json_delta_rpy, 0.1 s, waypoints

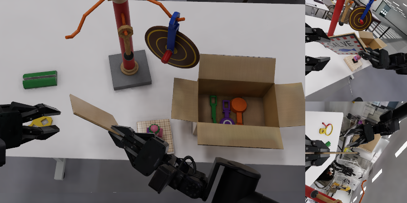R 345 136 194, 48 88 5, 79 -46 42, 5. L 354 287 212, 40 -74 -55, -76 7 -65, 36. Camera 137 33 861, 40 4 -91, 9 -100 0

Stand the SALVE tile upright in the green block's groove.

{"right": {"position": {"x": 9.4, "y": 6.8, "z": -2.0}, "rotation": {"roll": 1.2, "pitch": 3.3, "yaw": 1.2}, "grip": 0.00}, "left": {"position": {"x": 0.2, "y": -0.4, "z": 0.6}, "rotation": {"roll": 0.1, "pitch": -0.3, "yaw": -0.2}}}
